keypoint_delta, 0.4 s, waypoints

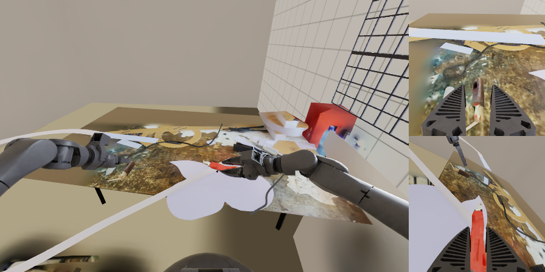R 93 505 582, -71 49 51, 26 -49 83, 34. L -396 509 629, 5 67 74, 100 0 -7, 59. Base. Camera 599, 0 50 86, 100 -1 0

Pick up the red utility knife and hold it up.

R494498499508481527489515469 L500500500504500500495500501 B500500500
